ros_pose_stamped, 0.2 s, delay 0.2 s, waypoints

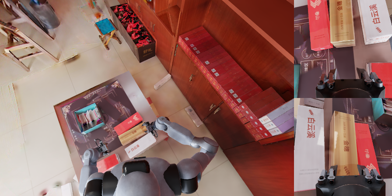R 394 -23 165, 14 50 -85, 87 35 35, 52. L 269 282 167, 27 -20 -94, -91 -36 -19, 53. Camera 45 -45 1581, 41 -3 -91, -11 -99 -2
right_pose: {position: {x: 0.3940, y: -0.0228, z: 0.1653}, orientation: {x: -0.506, y: -0.818, z: -0.262, w: 0.074}}
right_gripper: {position: 0.0525}
left_pose: {position: {x: 0.2690, y: 0.2821, z: 0.1668}, orientation: {x: 0.808, y: -0.564, z: 0.173, w: 0.004}}
left_gripper: {position: 0.0526}

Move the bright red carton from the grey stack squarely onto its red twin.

right_pose: {position: {x: 0.3110, y: 0.0660, z: 0.1704}, orientation: {x: -0.486, y: -0.803, z: -0.302, w: 0.165}}
right_gripper: {position: 0.0523}
left_pose: {position: {x: 0.1917, y: 0.3765, z: 0.1740}, orientation: {x: 0.815, y: -0.555, z: 0.164, w: 0.009}}
left_gripper: {position: 0.0520}
